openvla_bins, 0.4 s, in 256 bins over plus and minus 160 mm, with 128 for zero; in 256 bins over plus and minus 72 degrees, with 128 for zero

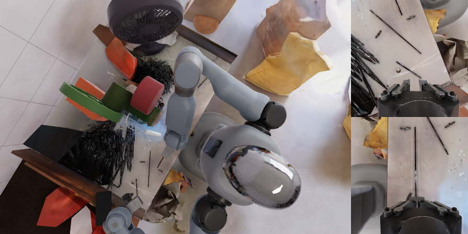R -21 146 1235, -7 16 98, -87 -50 2, 3. L -219 416 1144, 0 4 100, 60 80 -4, 21. Camera 1272, 0 -4 -100

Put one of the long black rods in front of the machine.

128 128 138 128 128 128 0 128 128 128 128 128 128 49
